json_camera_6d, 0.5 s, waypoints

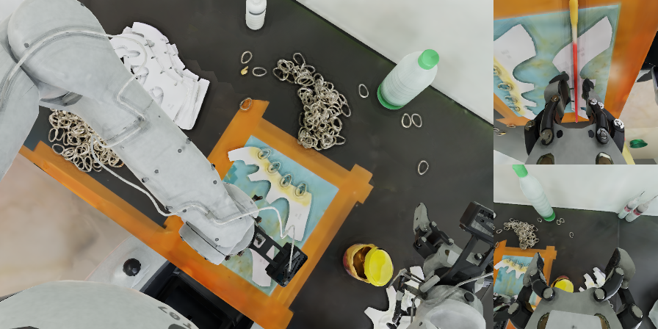R 327 90 710, 38 -63 68, 88 46 -7, 120. L -3 147 893, 15 27 95, -62 77 -12, 23. Camera 927, 0 -15 -99
{"right": {"position": [0.327, 0.090, 0.710], "rotation": [0.267, -0.628, -0.730, 0.884, 0.461, -0.073], "gripper": 0.120}, "left": {"position": [-0.003, 0.147, 0.893], "rotation": [0.766, 0.576, -0.284, -0.625, 0.772, -0.119], "gripper": 0.023}}

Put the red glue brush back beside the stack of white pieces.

{"right": {"position": [0.327, 0.090, 0.710], "rotation": [0.267, -0.628, -0.730, 0.884, 0.461, -0.073], "gripper": 0.120}, "left": {"position": [-0.003, 0.146, 0.881], "rotation": [0.766, 0.576, -0.284, -0.624, 0.773, -0.116], "gripper": 0.026}}
